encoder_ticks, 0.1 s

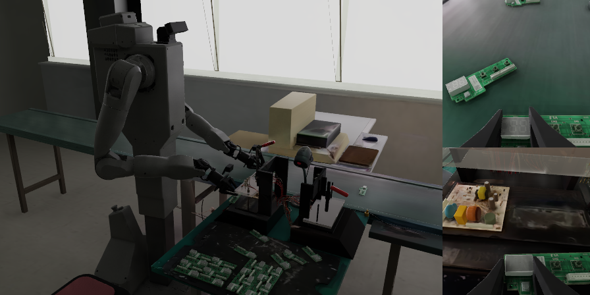R joints 18 -11 29 105 -15 -17 -37, 466 -77 100, 89 -9 -44, -9 -100 1, 26. L joints -25 39 -10 -96 40 0 -15, 468 399 39, 89 5 -45, 6 -100 0, 24. Camera 947 -1665 931, -31 89 -34, 94 33 0
2248,1927,2375,3246,1875,1859,1631,26,1768,2489,1936,957,2509,2048,1881,24

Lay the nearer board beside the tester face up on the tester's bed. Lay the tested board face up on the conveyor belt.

2249,1926,2373,3250,1871,1862,1634,14,1773,2484,1931,968,2500,2037,1883,13
